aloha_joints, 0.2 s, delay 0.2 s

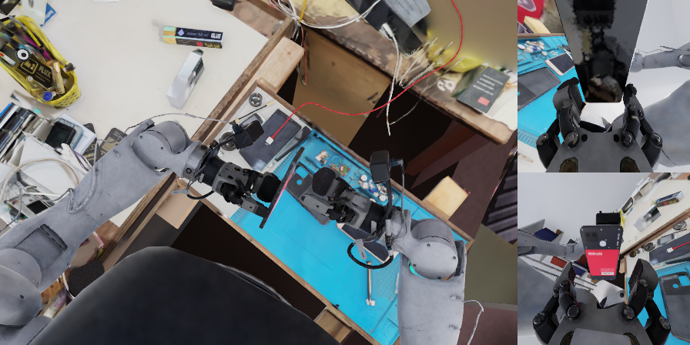R joints -65 -64 65 -83 13 -37 67, 385 -17 228, 0 100 0, 64 0 -77, 101. L joints 77 -69 -71 -82 -9 -50 -68, 332 36 186, 0 -100 0, -65 0 76, 72. Camera 192 -13 1028, 21 11 -97, 47 -88 0
[1.340, -1.205, -1.231, -1.439, -0.150, -0.870, -1.181, 0.60, -1.130, -1.113, 1.135, -1.449, 0.232, -0.654, 1.161, 0.84]

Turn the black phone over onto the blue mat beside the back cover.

[1.340, -1.205, -1.231, -1.439, -0.150, -0.871, -1.181, 0.26, -1.123, -1.157, 1.113, -1.458, 0.180, -0.631, 1.128, 0.83]
